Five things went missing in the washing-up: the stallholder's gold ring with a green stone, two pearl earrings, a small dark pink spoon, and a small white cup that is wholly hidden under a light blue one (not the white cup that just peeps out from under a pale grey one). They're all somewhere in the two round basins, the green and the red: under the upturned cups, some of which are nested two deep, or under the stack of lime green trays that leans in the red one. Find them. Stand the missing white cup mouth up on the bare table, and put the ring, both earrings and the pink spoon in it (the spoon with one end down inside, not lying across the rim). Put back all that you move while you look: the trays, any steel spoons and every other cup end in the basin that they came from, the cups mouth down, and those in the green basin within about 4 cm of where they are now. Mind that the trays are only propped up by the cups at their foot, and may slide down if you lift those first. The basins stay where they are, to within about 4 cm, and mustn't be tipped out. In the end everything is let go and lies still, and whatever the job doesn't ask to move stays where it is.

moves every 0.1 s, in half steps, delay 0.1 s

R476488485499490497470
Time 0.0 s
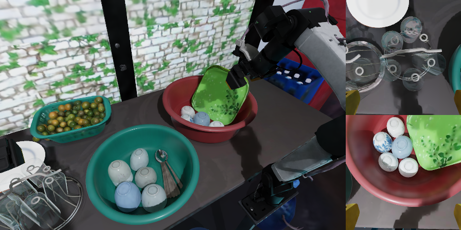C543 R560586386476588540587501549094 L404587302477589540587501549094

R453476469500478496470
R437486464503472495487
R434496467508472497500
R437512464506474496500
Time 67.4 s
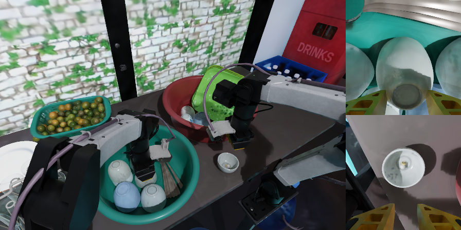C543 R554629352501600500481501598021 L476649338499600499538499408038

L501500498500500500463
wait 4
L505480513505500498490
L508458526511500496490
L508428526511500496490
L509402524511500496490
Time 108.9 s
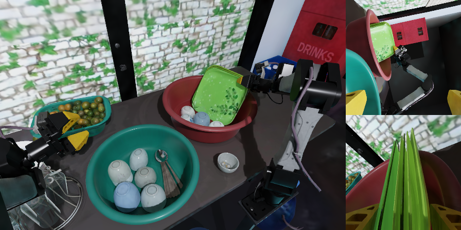C543 R581618442419518557555559559045 L435598348570493571508402482081

R507508508500500500460
R507508508
R507508508
R507508508
R507508508
R506508507
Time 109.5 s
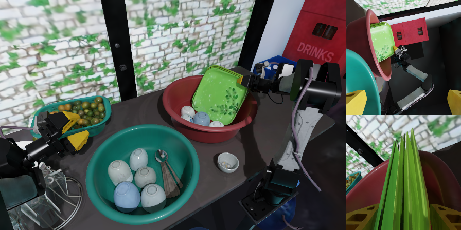C543 R581619443419518556554560559045 L435598348570493571508402482081

R506506507
R504506506
R503504504
R503504504
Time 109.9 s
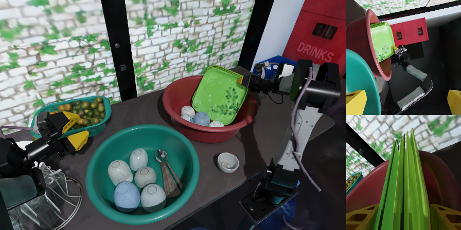C543 R582619443419517556553560559045 L435598348570493571508402482081

R503504504
R503504504
R503504504
R503504504
R503504504
R503504504
R501502503
hold
R501502503
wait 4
R506464507502502496490
R508426511505502494490
R508388511507502494490
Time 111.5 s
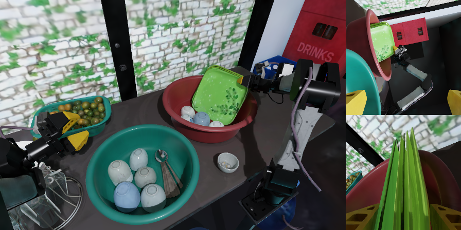C543 R582619443419519555554560559045 L435598348570493571508402482081

R507354508511504496490
R504324502511504501490
R500298496511502505490
R492284485503502521490
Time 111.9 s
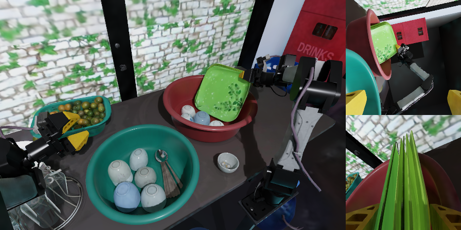C543 R584614446421525556557562554045 L435598348570493571508402482081

R482282472494500537490
R454300452481492551490
R429316438473484558490
R396342425470474555490
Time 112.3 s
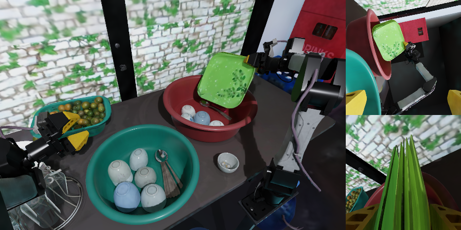C543 R586596449426525562559568543045 L435598348570493571508402482081

R364358417474464552490
R343374407477456549490
R342390398476452546490
R349414388469450543490
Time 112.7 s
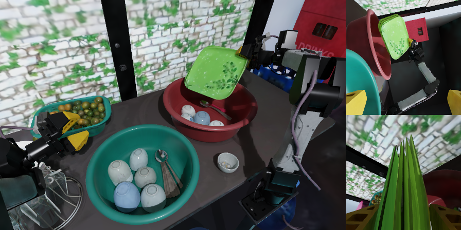C543 R571588446419519556545581538045 L435598348570493571508402482081

R355426384468450540490
R365434373471450535490
R370434362470450530490
R377436352474448528490
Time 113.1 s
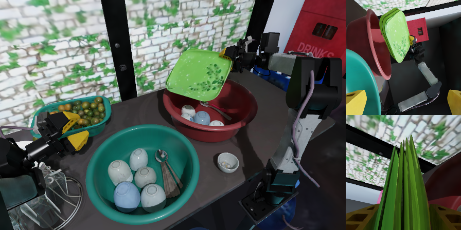C543 R551588438410516541531589533045 L435598348570493571508402482081

R383436348479446526490
R389442345478446523490
R392448344476446522490
R400454341477446520490
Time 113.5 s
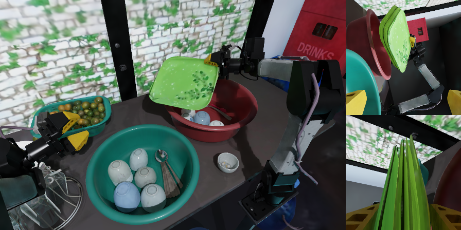C543 R533590424404514524521593530045 L435598348570493571508402482081

R408460338476446518490
R420468335477444516490
R430472333480444515490
R440476331479444512490
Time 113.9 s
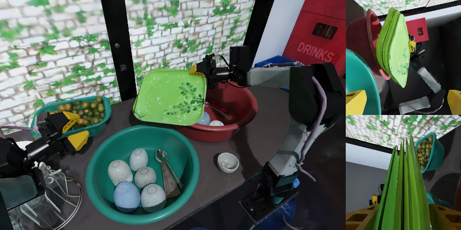C543 R518593410401512508514595529045 L435598348570493571508402482081

R445480329479444512490
R447480330482442511490
R451484331478442510490
R452484332479442508490
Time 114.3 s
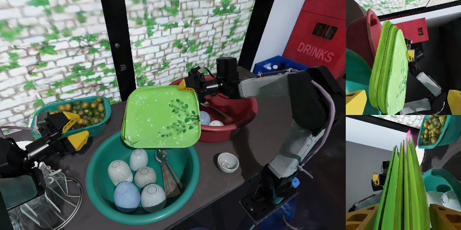C543 R505599389402511487507596527045 L435598348570493571508402482081

R453480335479442508490
R455476336480442506490
R455480340479442503490
R456488343478442499490
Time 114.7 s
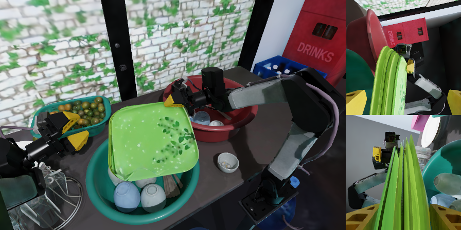C543 R493602369406509466499596528045 L435598348570493571508402482081

R457494350478442496490
R480490391478456494490
R501476432481470498490
R515462458483478499490
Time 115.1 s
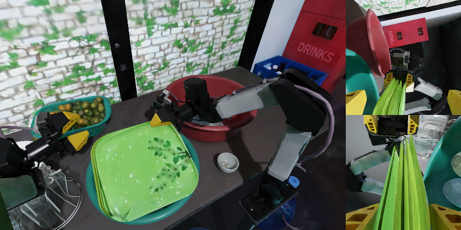C543 R484606352415509449495597525045 L435598348570493571508402482081

R520462467483480499490
R519462469483480499490
R519462469483480499490
R519464469483482499490
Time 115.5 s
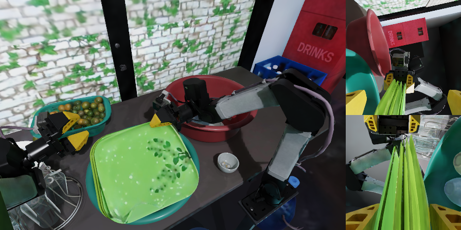C543 R484606351415509448495597525045 L435598348570493571508402482081

R517464473487484500490
R515468478489488499490
R512476484494490499490
R507484490496494500490
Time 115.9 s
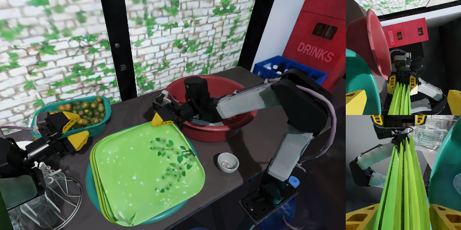C543 R485604349418506443494598519045 L435598348570493571508402482081

R502492496
R497496501
R496498503
R496498503
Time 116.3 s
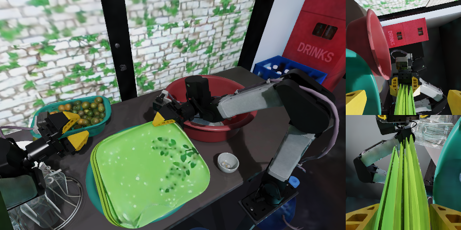C543 R486602347420505440494598516045 L435598348570493571508402482081

R496498503
R496498503
R496500503
hold
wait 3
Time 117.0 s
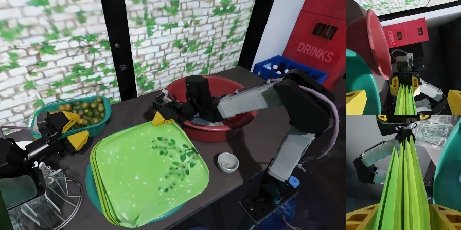C543 R486602348420505441494598517045 L435598348570493571508402482081

hold
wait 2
L524506482500502500500
L549512466497504501500
L557514458497506501500
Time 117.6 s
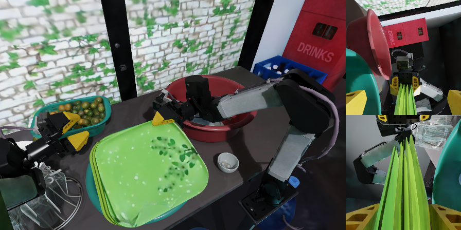C543 R486602348419505441494598517045 L435599348570493571508402483081

L571506451503508504500
L571506451505508504500
L570512453503508504500
L548504467503506504500
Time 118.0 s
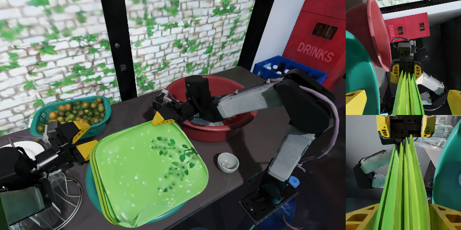C543 R486602348419505441493598517045 L443602342572494569507401485081

L541506473
L539506474
L542506471500504500500
L537504473
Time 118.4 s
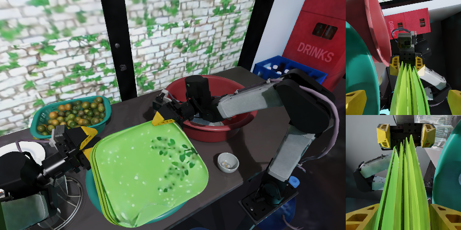C543 R486602348419505441493598517045 L449603338574495567508402484081

L531506477
L530506479
L529506480500504500500
L530506479
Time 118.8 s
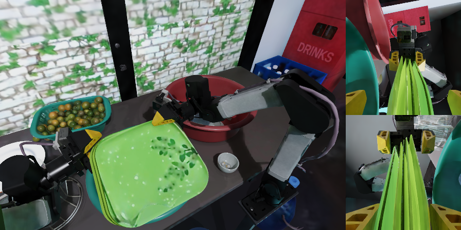C543 R486602348419505441493598517045 L453603335574495567508402484081

L528506478
L525504481
L518502484
L517502488
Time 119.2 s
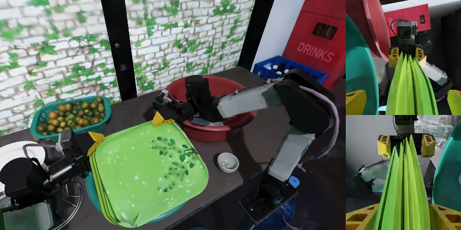C543 R486602348419505441493598517045 L455604334575495566508402484081

L515502487
L515502487
L515502487
L511502490
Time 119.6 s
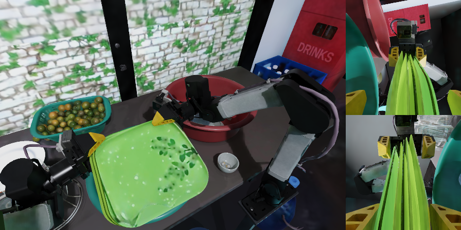C543 R486602348419505441493598517045 L455604333575495566508402483081

L507502494
L504502497
hold
hold
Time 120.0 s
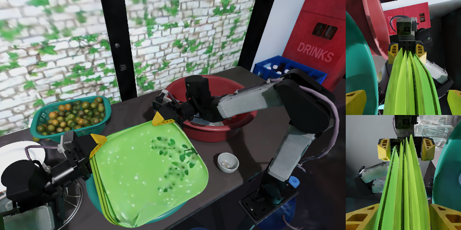C543 R486602348419505441493598517045 L456604333575495566508402483081

hold
L500500500500502500460
L500500500500502500460
L500500500500502500460
L500502500498502499460
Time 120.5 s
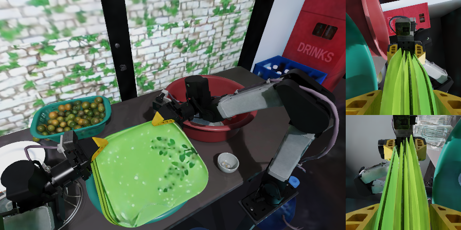C543 R486602348419505441494598517045 L456604333575494566508402483047

L500502500498502499460
L500502500498502499460
hold
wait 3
R501498498502498501520
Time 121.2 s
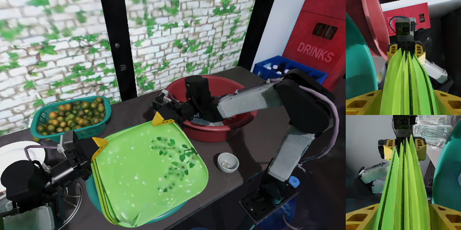C543 R486602348419505441494598517045 L456604333575494566508402483047

R500498500502498501520
R500500500502500501517
R499510502 L499494502
R499510502 L499494502
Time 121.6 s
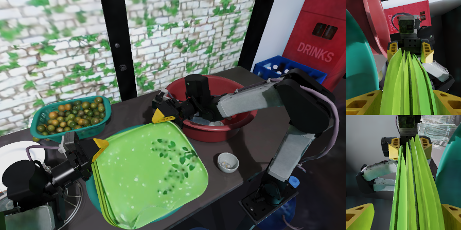C543 R486600347420504440492598517064 L457605332576495565508402483047

R499510502 L499494502
R498502537500512500500 L499494502
R497496569499518502500 L499494502
R495490597498526504500 L499494502
R493488618495530502500 L500494500
R527514618500534471500 L500496500
R561536615507536446500 L500496500
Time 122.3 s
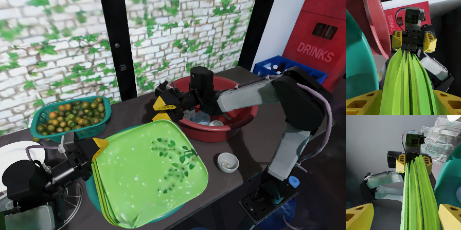C543 R486597359415504448494598516064 L457605333576495565508402483047

R589526612547534451500 L500494500
R589504616585522465500 L500494500
R592520620585518454500 L500494500
R597546623573520439500 L500494500
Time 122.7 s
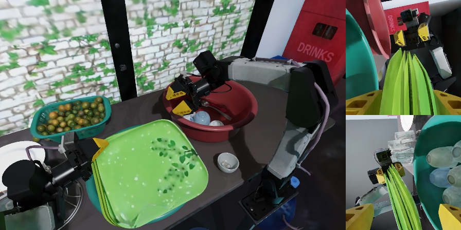C543 R501598374414535464533593514064 L457605333576495565507402484047

R605564626560524429500 L500496500
R611574627548528421500 L500496500
R619574624540532415500
R624572622534534412500
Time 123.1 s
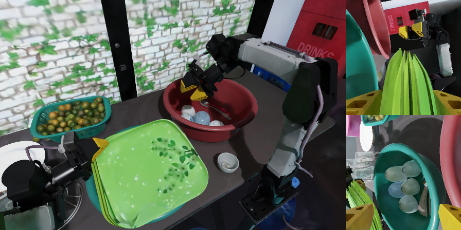C543 R515600389427568490562571534064 L457604332576495565507402484047

R630568620532536411500
R634566620528538412500
R640564616526540411500
R645562616526542411500
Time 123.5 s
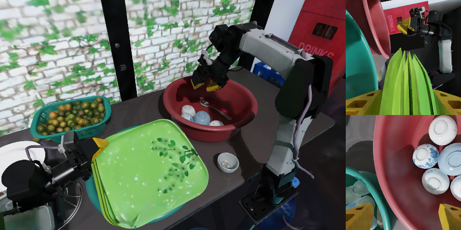C543 R529604404454588513586540533064 L457604332576495565508402483047

R612552581516532432500
R579540548506522454500
R547530526501514474500
R534526518497510483500
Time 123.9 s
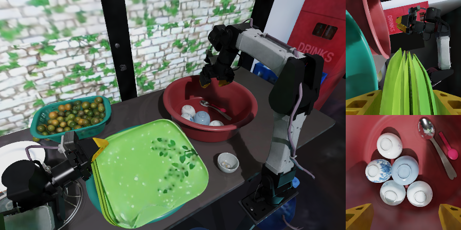C543 R543608416486595529597507523064 L457604332576495565508402483047

R526530514495508487500
R523530513494508489500
R520526509493506490500
R514518504496504494500
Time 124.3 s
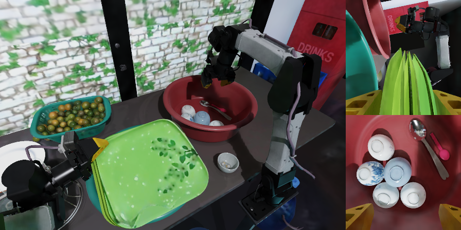C543 R546610418492595529598502521064 L457604332576495565508402483047

R506508501
hold
hold
hold
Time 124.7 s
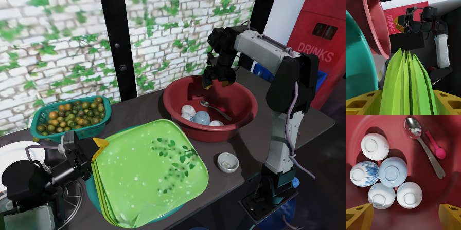C543 R547611418494596529598500520064 L457604332576495565508402483047

hold
hold
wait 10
R503502488493504501492
R507506479487508500492
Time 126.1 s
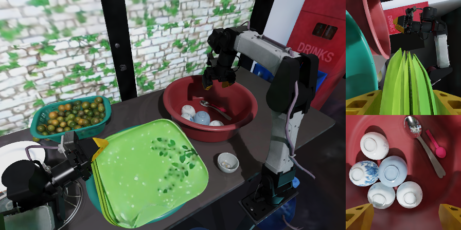C543 R547612418495596528598500519064 L457604332576495565508402483047

R514532471480512500500
R512556475480514500500
R514580469478514499500
R512582470480514500500
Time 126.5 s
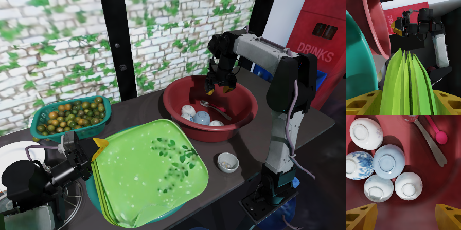C543 R549618414498598519599500514057 L457604332576495565508402483047

R513578468480514500500
R512568470482514501500
R507546479488510503500
R506540483490508502500
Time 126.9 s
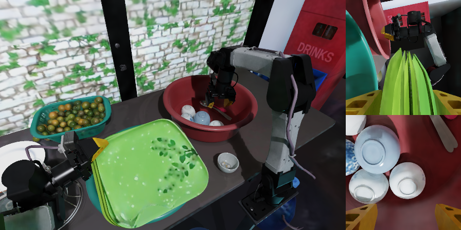C543 R552632409500600508600499507057 L457604332576495565508402483047

R504536486490508502500
R505536485488508501500
R503534488490506502500
R503534488491506500500
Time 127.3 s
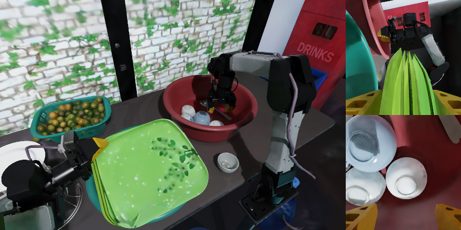C543 R553637406500600504600500504057 L457604333576495565508402483047

R502532490491504500500
R502528492491504500500
R502528492491504500500
R502528492491504500500
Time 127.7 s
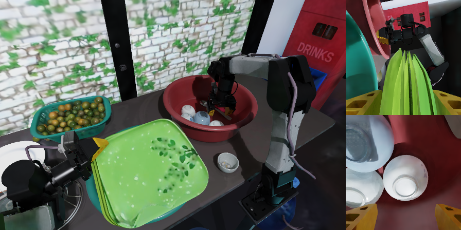C543 R553640405500600502600500502057 L457604333576495565508402483047

R502528492491504500500
R501522494493502501500
R502518496493502501500
R501514498
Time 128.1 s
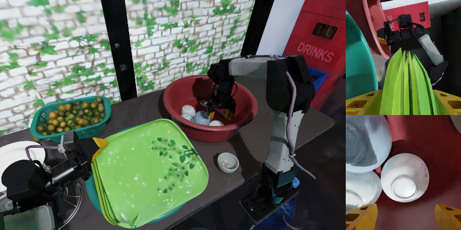C543 R554642404500600500600500500057 L457604333576495565508402483047

R499512497
R499512497
R499510497
R499508497
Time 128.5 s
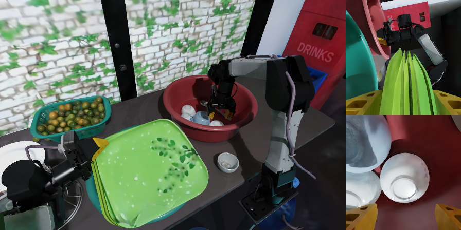C543 R554643404500600499600500500057 L457604333576495565508402483047

R500504500
hold
hold
hold
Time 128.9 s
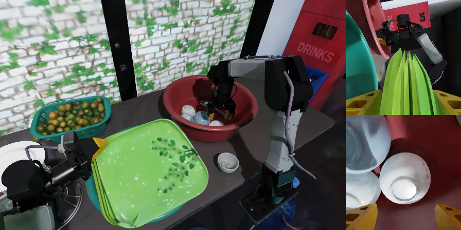C543 R554644404500600498600500500057 L457604333576495565508402483047

hold
R498512499
R498522499
R497530496
R497532492
R497528492
R496524494
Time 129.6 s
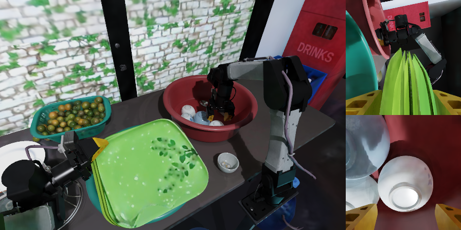C543 R554648404500600498600500499057 L457604333576495565508402483047

R496524494
R494524493
R495522491
R497514492
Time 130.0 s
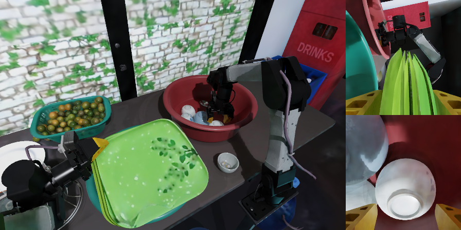C543 R554651404500600498600500499057 L457604333576495565508402483047

R496510494
R495508496
R495506496
R495506496
R495506496
R497506496
